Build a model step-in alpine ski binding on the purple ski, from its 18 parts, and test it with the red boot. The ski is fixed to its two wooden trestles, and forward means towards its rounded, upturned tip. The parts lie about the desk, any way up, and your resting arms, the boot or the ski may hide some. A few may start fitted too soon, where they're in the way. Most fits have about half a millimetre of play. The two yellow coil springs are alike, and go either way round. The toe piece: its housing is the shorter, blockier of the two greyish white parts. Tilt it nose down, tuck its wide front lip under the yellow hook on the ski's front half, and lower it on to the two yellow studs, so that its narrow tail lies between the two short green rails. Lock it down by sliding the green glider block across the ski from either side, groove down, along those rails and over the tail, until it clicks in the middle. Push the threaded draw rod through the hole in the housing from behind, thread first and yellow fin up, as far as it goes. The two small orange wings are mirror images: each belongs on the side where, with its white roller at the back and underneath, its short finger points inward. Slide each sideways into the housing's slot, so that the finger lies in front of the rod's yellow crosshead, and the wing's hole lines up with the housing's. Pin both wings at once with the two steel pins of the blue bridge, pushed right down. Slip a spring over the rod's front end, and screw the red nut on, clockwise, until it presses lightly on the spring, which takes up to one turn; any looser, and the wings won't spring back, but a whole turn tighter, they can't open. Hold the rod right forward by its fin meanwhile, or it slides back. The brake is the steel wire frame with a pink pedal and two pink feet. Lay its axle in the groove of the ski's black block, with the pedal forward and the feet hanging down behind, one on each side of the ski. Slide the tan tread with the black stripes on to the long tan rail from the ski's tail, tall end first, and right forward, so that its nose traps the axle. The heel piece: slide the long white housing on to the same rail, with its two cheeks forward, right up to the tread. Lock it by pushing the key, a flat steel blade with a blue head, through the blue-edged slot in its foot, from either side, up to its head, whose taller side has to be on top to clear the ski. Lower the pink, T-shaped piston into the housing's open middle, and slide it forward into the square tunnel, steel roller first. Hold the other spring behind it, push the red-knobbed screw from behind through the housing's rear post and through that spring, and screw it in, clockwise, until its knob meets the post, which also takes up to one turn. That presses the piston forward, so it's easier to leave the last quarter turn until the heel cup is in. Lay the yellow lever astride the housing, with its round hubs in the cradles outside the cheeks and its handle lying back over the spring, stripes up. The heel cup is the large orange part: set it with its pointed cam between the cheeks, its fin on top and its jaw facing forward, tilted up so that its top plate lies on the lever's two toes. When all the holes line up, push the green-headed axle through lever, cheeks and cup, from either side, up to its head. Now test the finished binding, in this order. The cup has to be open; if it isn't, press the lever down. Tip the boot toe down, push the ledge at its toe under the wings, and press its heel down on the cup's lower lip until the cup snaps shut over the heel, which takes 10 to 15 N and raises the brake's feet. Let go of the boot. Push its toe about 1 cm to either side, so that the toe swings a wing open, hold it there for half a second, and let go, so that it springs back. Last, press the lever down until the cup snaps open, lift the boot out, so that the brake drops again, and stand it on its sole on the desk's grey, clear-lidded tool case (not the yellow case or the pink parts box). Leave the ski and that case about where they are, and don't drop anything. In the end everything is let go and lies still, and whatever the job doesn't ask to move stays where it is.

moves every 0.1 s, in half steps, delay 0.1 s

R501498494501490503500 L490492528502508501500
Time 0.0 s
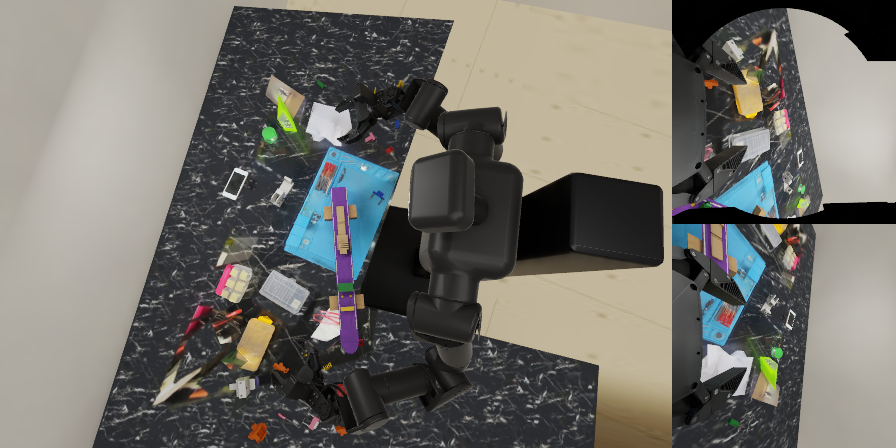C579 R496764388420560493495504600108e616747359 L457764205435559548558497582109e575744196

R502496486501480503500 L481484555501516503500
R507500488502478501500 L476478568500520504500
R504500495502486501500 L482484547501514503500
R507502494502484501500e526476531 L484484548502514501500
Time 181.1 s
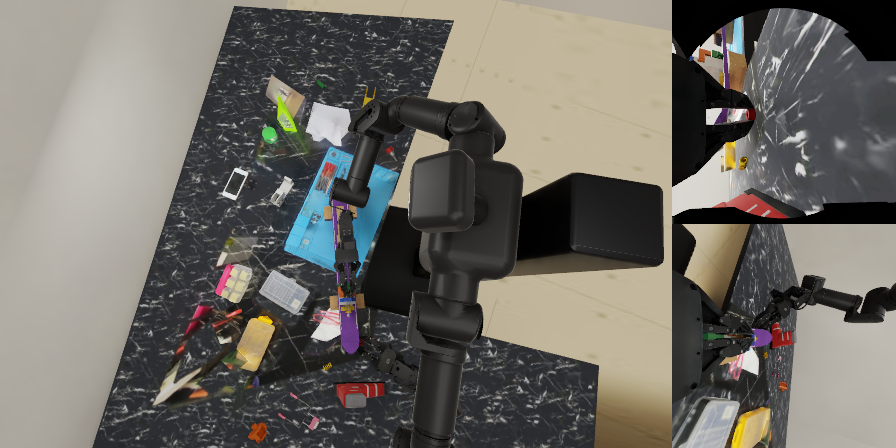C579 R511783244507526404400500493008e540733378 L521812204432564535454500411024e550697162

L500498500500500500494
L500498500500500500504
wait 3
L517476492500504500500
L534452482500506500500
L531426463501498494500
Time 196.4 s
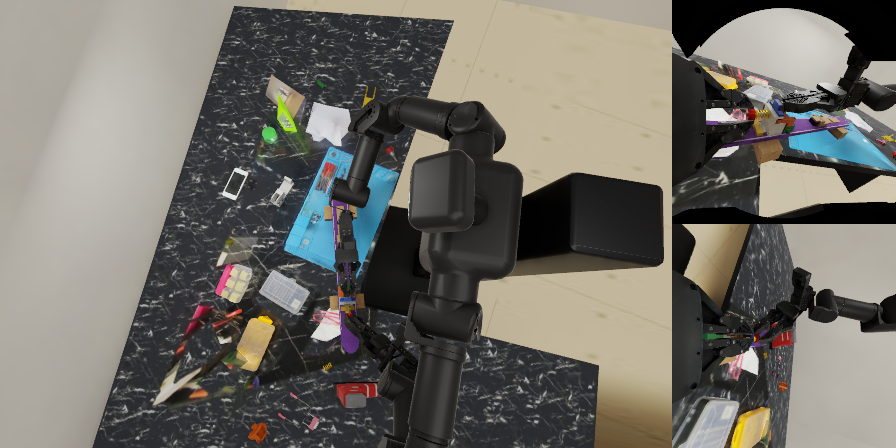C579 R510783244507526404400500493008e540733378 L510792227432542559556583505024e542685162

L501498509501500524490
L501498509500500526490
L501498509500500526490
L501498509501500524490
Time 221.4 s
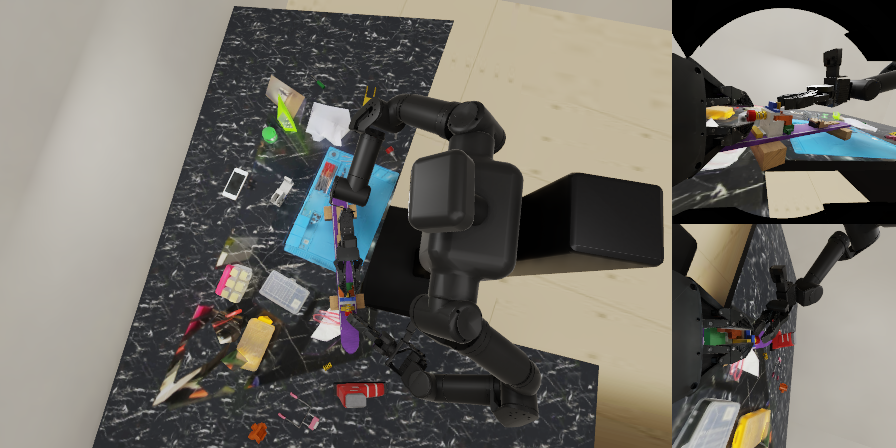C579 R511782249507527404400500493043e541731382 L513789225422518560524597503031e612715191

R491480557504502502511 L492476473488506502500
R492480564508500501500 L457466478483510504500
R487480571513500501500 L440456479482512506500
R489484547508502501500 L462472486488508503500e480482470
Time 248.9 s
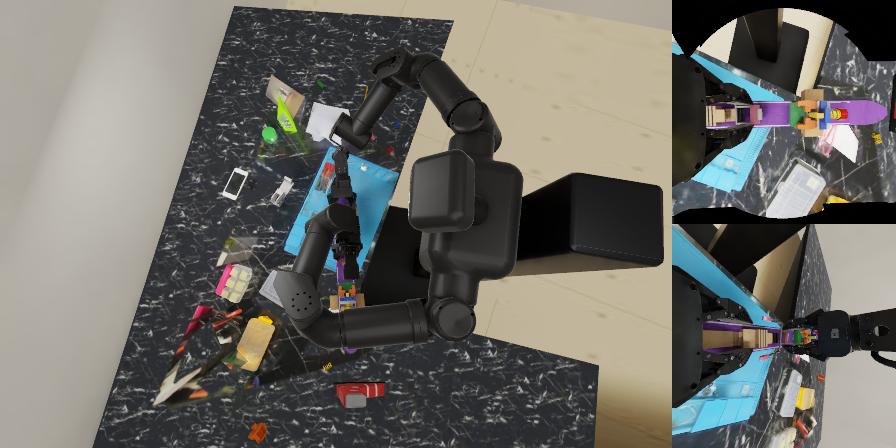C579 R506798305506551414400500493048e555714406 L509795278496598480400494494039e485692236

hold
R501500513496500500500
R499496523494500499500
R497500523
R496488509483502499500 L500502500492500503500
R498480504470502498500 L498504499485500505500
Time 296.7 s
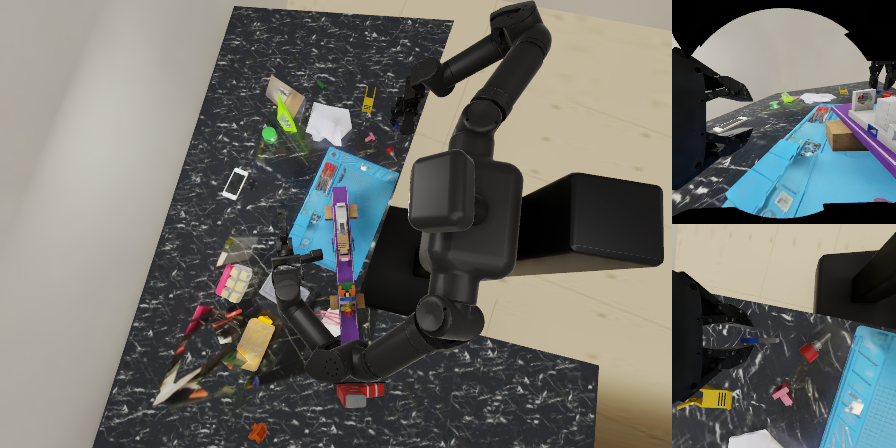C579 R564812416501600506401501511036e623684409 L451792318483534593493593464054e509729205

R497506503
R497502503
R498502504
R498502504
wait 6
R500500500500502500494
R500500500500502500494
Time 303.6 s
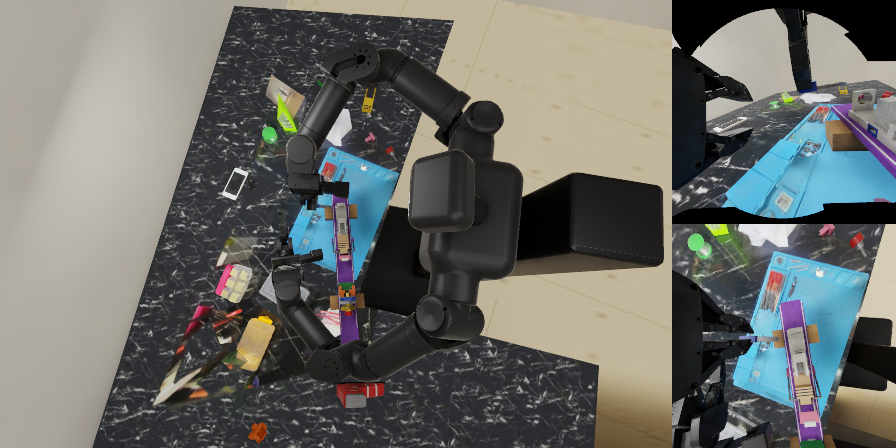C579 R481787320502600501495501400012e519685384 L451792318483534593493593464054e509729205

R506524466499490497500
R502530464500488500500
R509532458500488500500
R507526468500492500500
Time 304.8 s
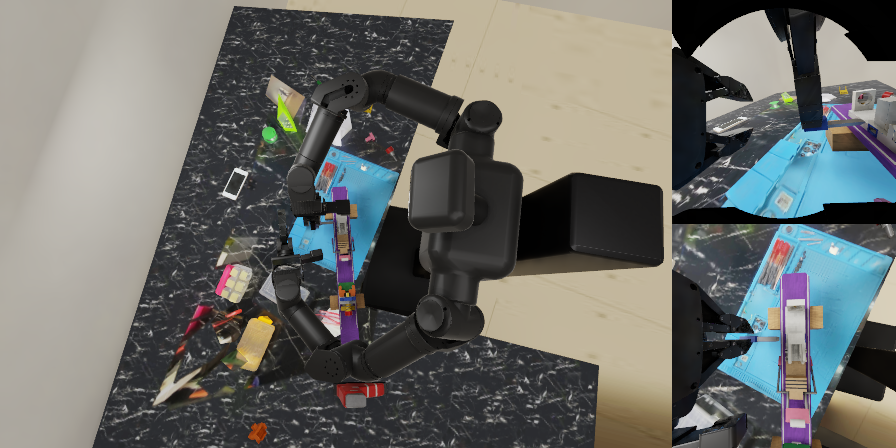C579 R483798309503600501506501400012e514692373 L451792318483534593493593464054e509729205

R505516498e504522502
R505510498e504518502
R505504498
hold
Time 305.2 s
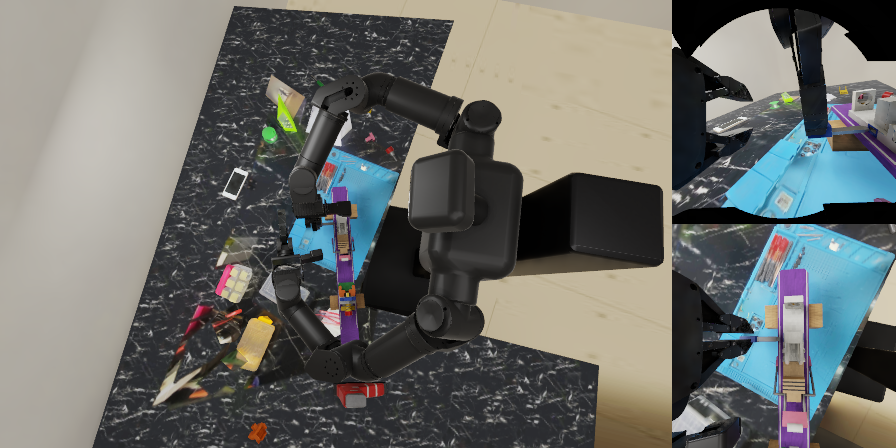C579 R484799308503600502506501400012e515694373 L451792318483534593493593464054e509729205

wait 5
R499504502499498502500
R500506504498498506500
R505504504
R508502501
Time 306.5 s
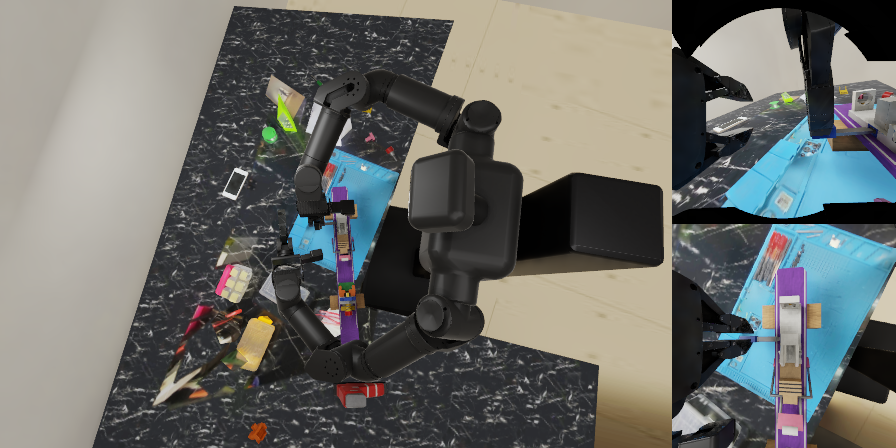C579 R486800309500600500507500400012e516695376 L451792318483534593493593464054e509729205

R514502504
R512502503
R507502503
R504502502
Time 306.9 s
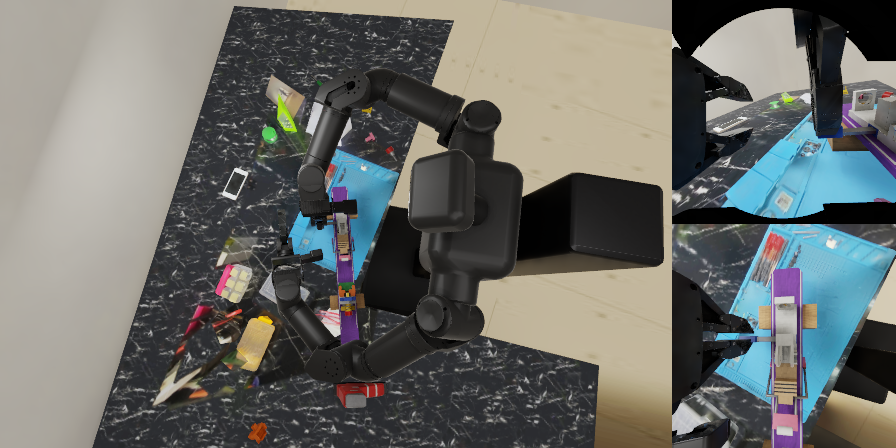C579 R487800309500600500507500400012e517695377 L451792318483534593493593464054e509729205

hold
hold
R508502501
R513502501
R512500503
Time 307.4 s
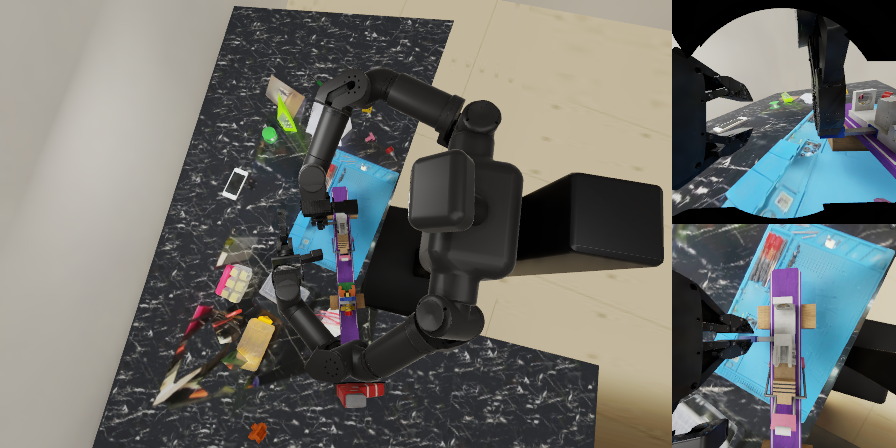C579 R488800309500600500507500400012e517695377 L451792318483534593493593464054e509729205

R512500503
R513500501
R513500501
R506500501
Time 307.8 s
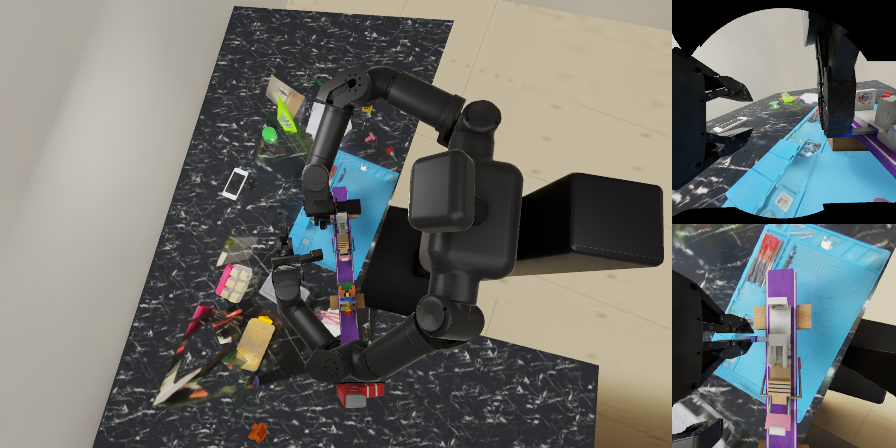C579 R491800309500600500507500400012e518695378 L451792318483534593493593464054e509729205

hold
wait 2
R506500501
R513500501
R513500501
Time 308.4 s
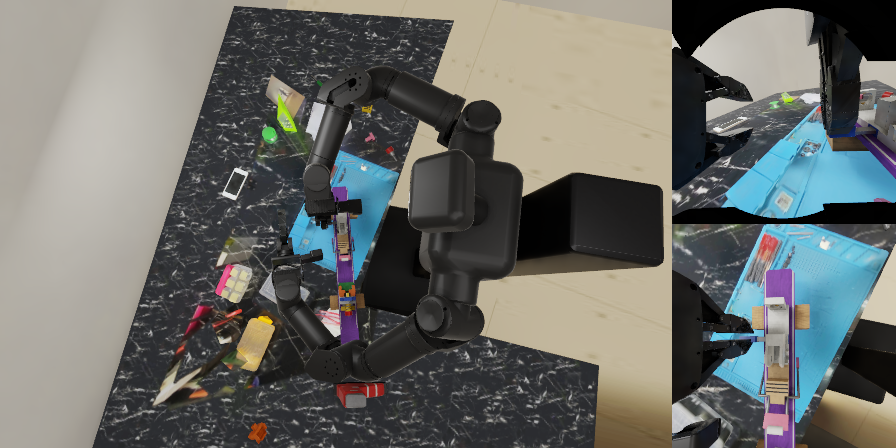C579 R492800310500600500507500400012e518695379 L451792318483534593493593464054e509729205

R513500501
R513500501502500501500
R511500500
R507500499
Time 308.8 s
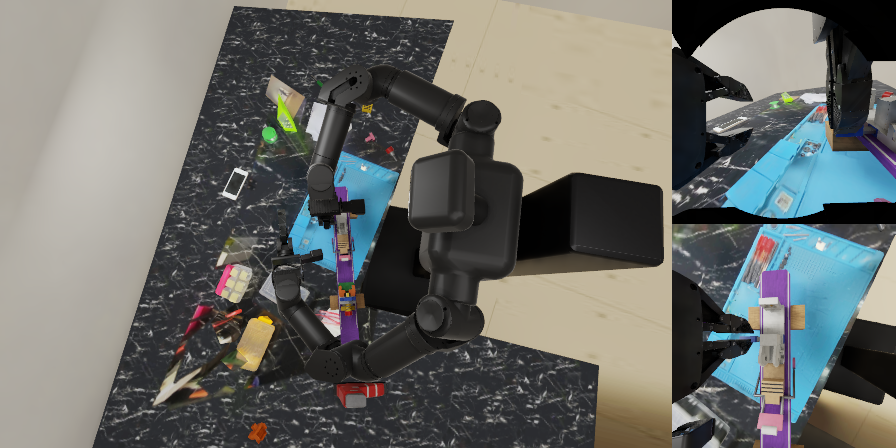C579 R494800310500600501507501400012e518695380 L451792318483534593493593464054e509729205

hold
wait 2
R506500501
R513500501
R514500502
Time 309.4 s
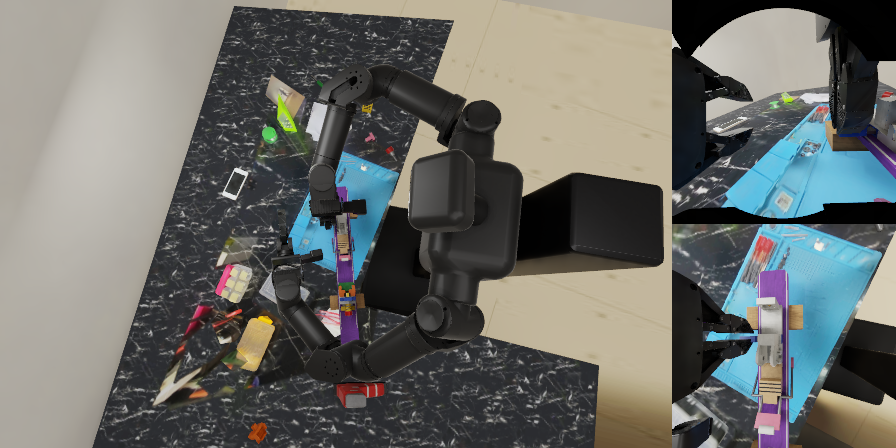C579 R495800310500600501507501400012e519695381 L451792318483534593493593464054e509729205

R513500501
R513500501
R508500501
R504500500
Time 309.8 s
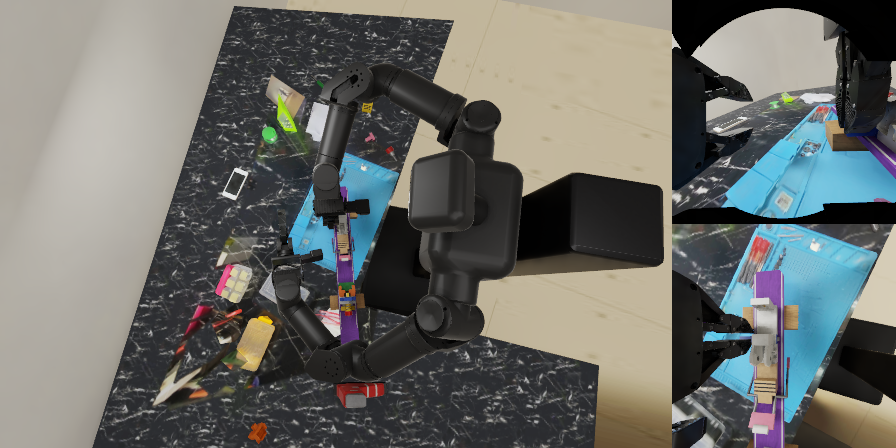C579 R497800310499600501507501400012e519695382 L451792318483534593493593464054e509729205

R504500500
R504502500
R504502500
R504500500
R504500500
R504500500
R504500500
R504502500
R504502500
R504500500
R504500500
R502500501501498498514
R502500501500500500510
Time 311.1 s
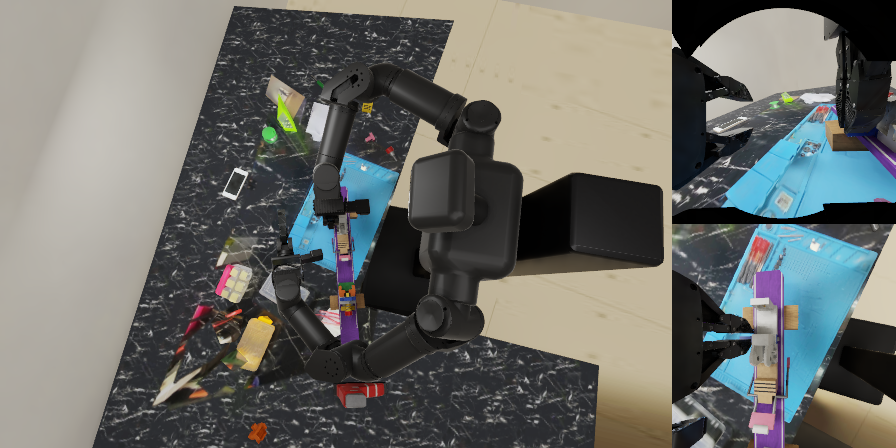C579 R497800310500600501507501400014e519695382 L451792318483534593493593464054e509729205

R497500501499500502507
R496500500
R496502500
R496502500
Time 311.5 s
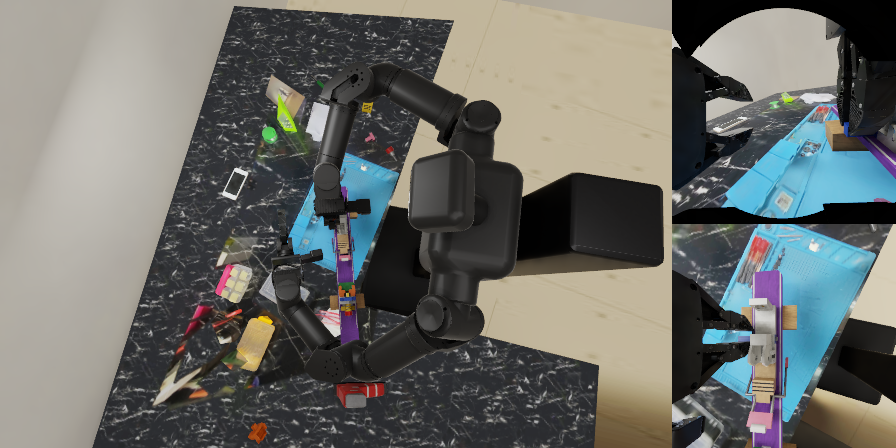C579 R497800310500600501507501400021e520695382 L451792318483534593493593464054e509729205

R496500500
R496500500
R496502500
R496502500
R496500500
R496500500
R496500500
R496500500
R496500500
R493472506500504500534
R493442510500506500534
R488444508499506502525
R479466530497518501509
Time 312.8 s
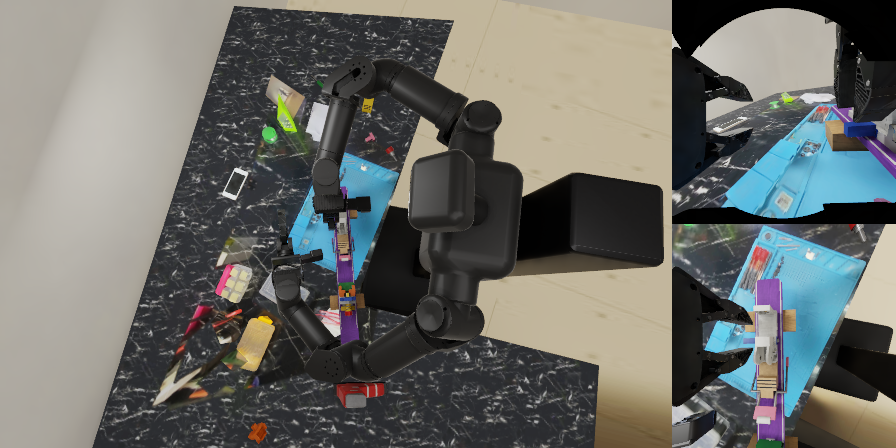C579 R497792311500600501505501400052e521692386 L451792318483534593493593464054e509729205

R472482556497532501500
R477490544499524502500
R485490541498524499500
R479486554496534498500
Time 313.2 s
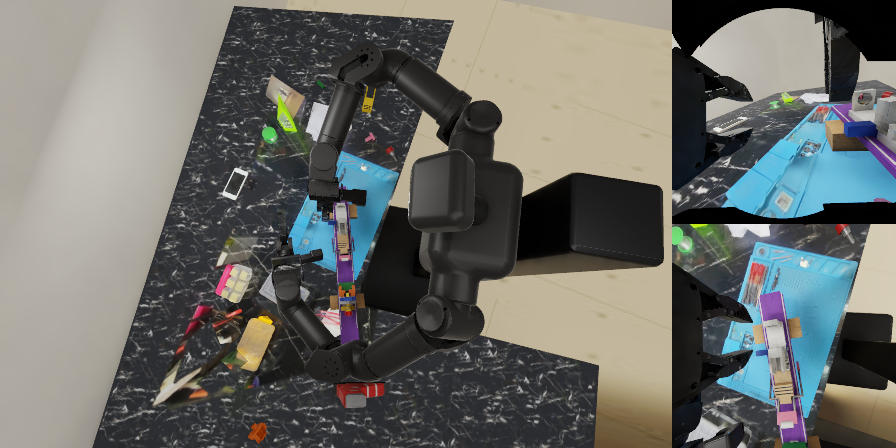C579 R493790320501600499486499401054e526690393 L451792318483534593493593464054e509729205

R478488567497540501500
R487490562497540501500
R497494558496538498500
R501498555496538498500e543492538
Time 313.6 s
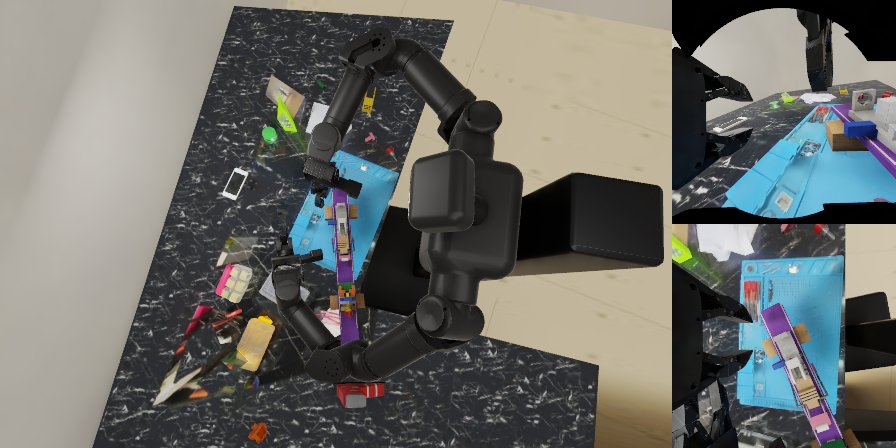C579 R490788333500600497459498409054e535689401 L451792318483534593493593464054e509729205

R506500553496540498500
R507500555498538499500
R508500549497536501500 L522496520501508503500
R512502542496532498500 L546490539503518503500
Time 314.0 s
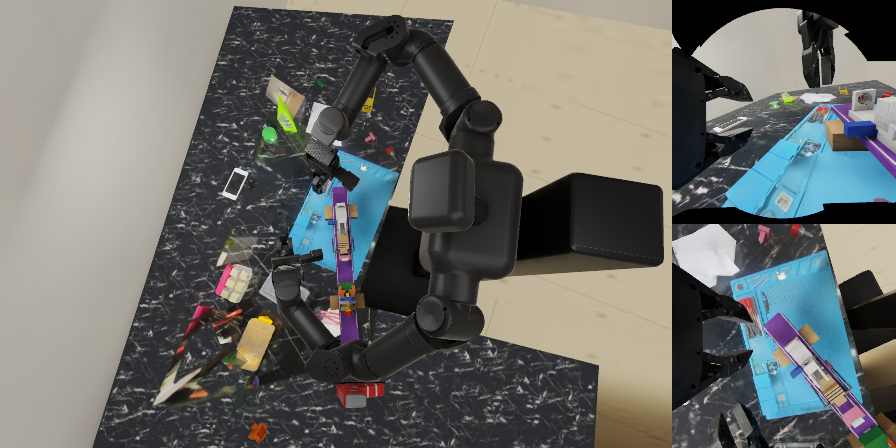C579 R490788344499600495435496424054e543689408 L452793318484534593492593464054e509729206

R511502531496524498500 L547488542503520503500
R506500531498526499500 L544488540502520505500
R511500535498530499500 L548486544504522506500
R511502531497524501500 L542490540505518504500
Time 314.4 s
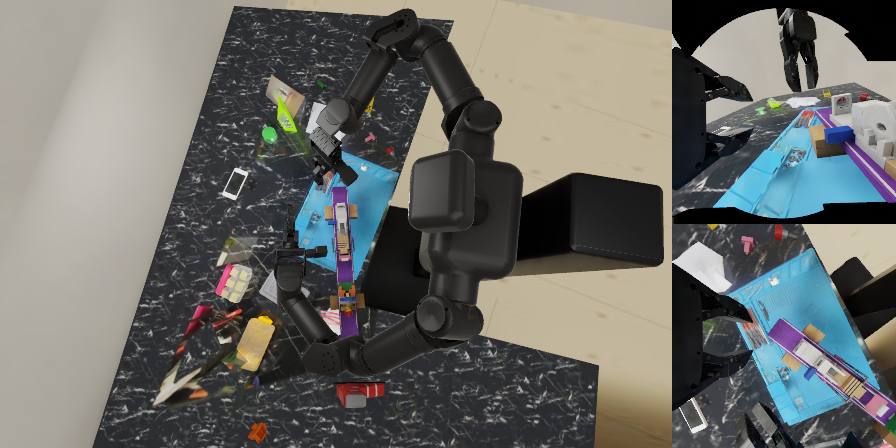C579 R492789351499600494421495438054e550689412 L463790328498531595483594469054e507729210

R512502529498524499500 L542492540502518505500
R514502534496530498500 L549490543502520505500
R511502531497524501500 L544488540503518503500
R513504531498524499500 L543490538502518505500
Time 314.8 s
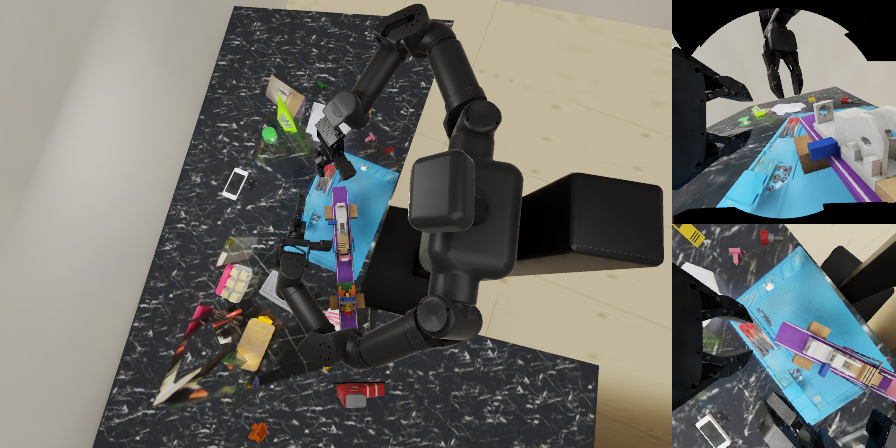C579 R494789358497600493412494453054e557689415 L472788336510529595477594473054e504729215

R515504532496528498500 L547490542504522506500
R513502530498524499500 L543490538504518506500
R516504533498528499500 L518496519501508503500
R520504539496536498500 L505500504
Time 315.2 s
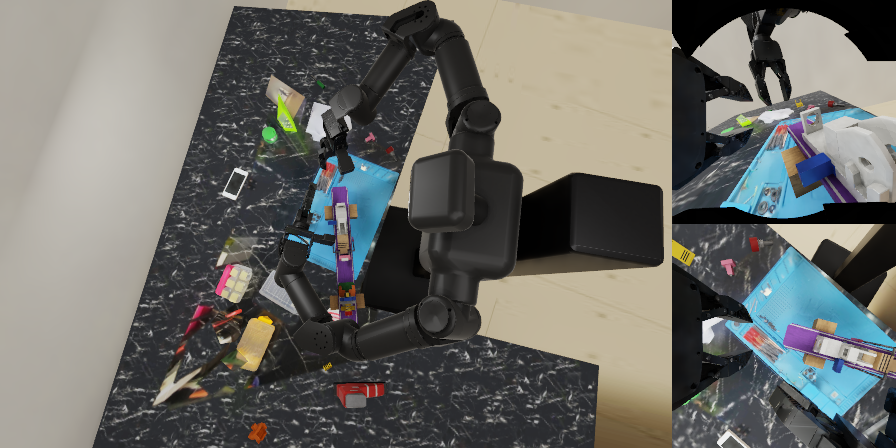C579 R496790364496600491404494471054e564689417 L479786342519528594471593478054e502729220

R526506546496538498500
R524506545498538499500
R527508544498538499500
R528506542496538498500
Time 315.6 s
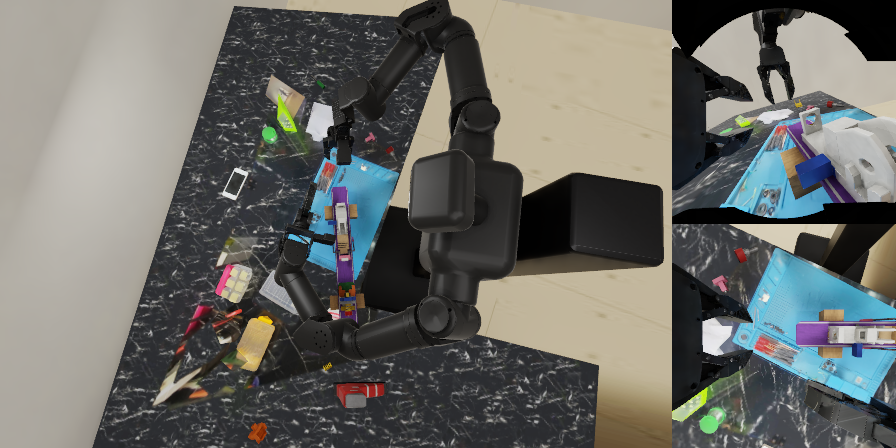C579 R501791373494599491400494499054e572689419 L479786342519528594471593478054e502729221

R531508544496540498500
R530508543497538501500
R533508540498538499500
R534508543496538498500
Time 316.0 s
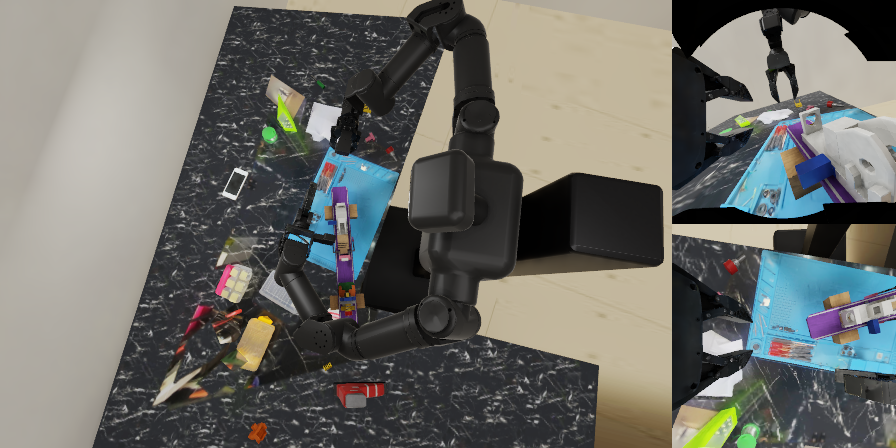C579 R507793382492599490404495528054e579687420 L479786342519528594471593478054e502729221

R535510541496538498500
R538512544498540499500
R538512542498538499500
R544512540499538497500
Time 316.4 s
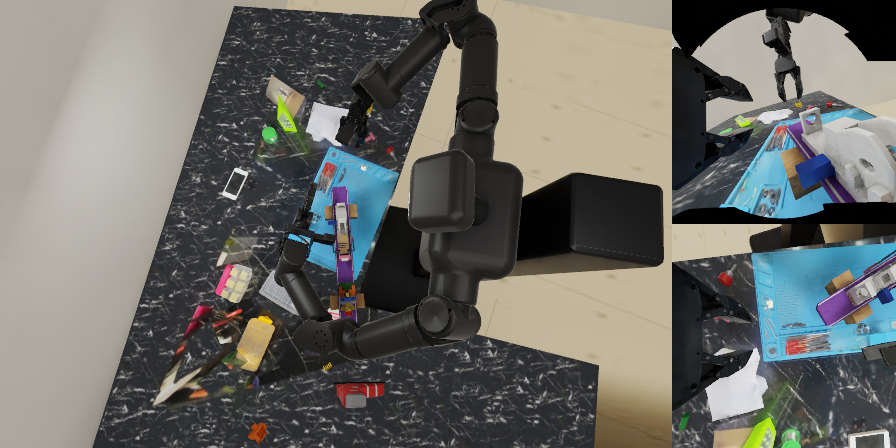C579 R514795389489599490415496553054e587686420 L479786342520528594471593478054e502729221

R549514538499540497500
R552516537498538499500
R558518533496536498500
R557518524497530497500
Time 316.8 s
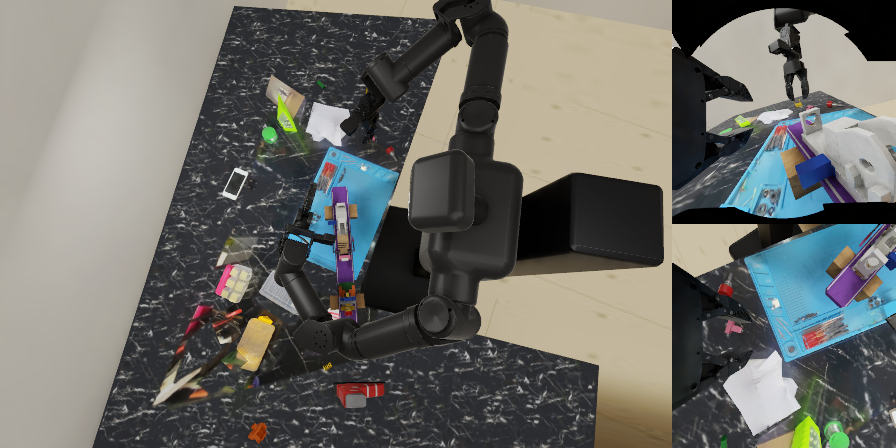C579 R524798396487599491433498574054e594684419 L479786342520528594471593478054e502729221

R548516520499524497500
R538514514498520499500
R532512511498516499500
R528508510499512497500
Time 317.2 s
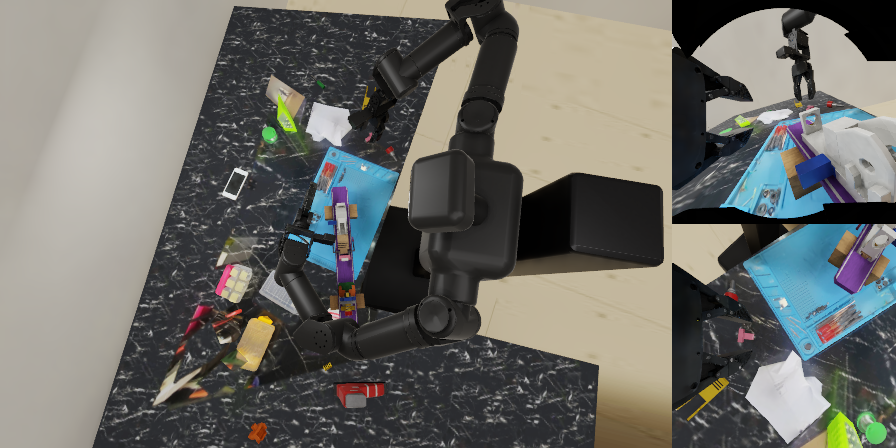C579 R532801399486599492444499583054e600683418 L479786342520528594471593478054e502729221

R523506508501510498500
R517506507500508500500
R516506503498508499500e517506496
R516506504498508499500
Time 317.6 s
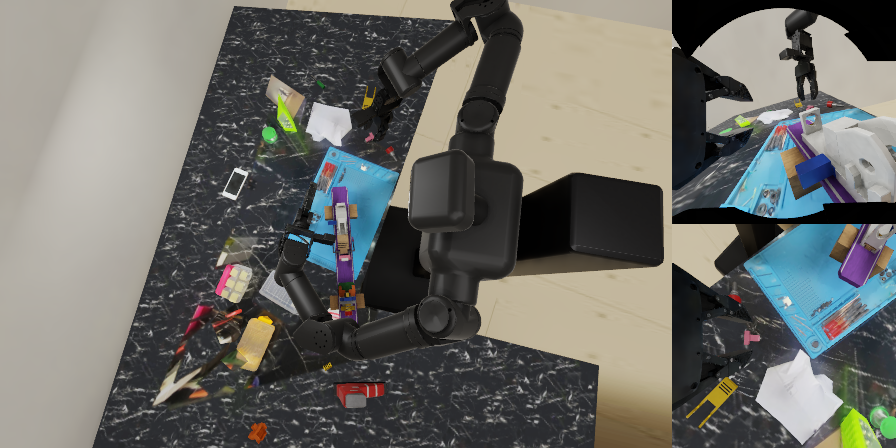C579 R536803400487599492449500586054e603682417 L479786342520528594471593478054e502729221

R508502506500506500500
R508502506500506500500
R509502504
R507502505
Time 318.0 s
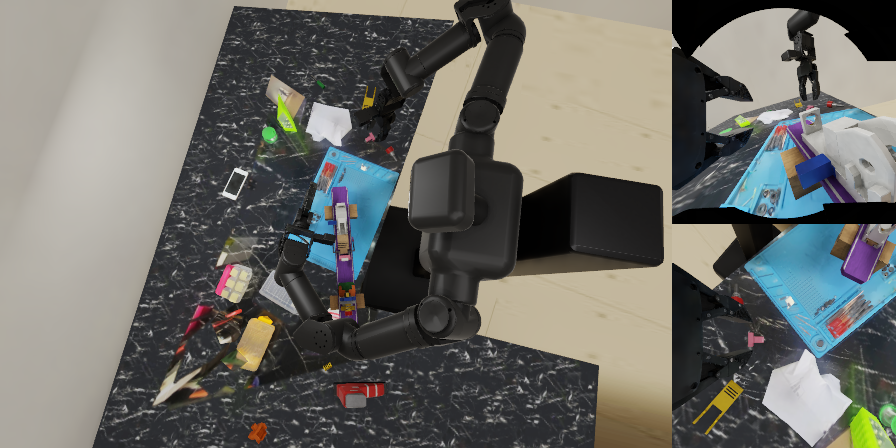C579 R537803401486599492452500588054e605683417 L479786342520528594471593478054e502729221

R503500503
hold
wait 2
R500518500
R497532501
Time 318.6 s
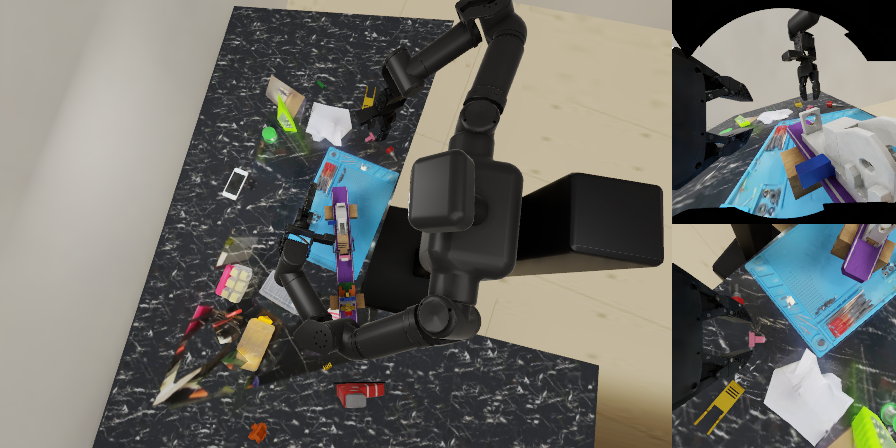C579 R537804401486599493453500588054e604683417 L479786342520528594471593478054e502729221

R501534498499502497500
R503528499
R501518498
R501516498
